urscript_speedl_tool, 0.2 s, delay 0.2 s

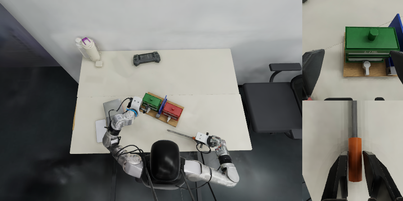R 290 1078 126, -48 85 23, 30 -9 95, 16. L -61 918 322, 34 61 71, 90 -1 -43, 79. Camera 1104, 0 94 34, 100 1 0

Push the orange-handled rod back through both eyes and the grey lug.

speedl(in_tool([-0.035, 0.034, -0.048, -0.61, -0.04, -0.16]), a=5) # right
rq_move(255) # right
speedl(in_tool([0.002, -0.005, -0.001, 0.03, -0.02, -0.01]), a=5) # left
rq_move(1) # left
